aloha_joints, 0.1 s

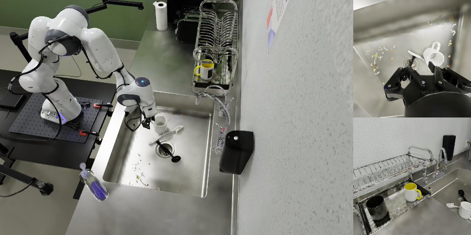R joints -3 29 3 -139 -19 169 31, 479 21 8, 3 -3 -100, 23 97 -2, 60. Camera 751 -725 1194, -9 56 -82, 99 16 0
[-0.047, 0.508, 0.049, -2.428, -0.336, 2.952, 0.535, 0.69]

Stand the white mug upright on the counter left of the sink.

[-0.044, 0.581, 0.085, -2.347, -0.318, 2.920, 0.521, 0.69]
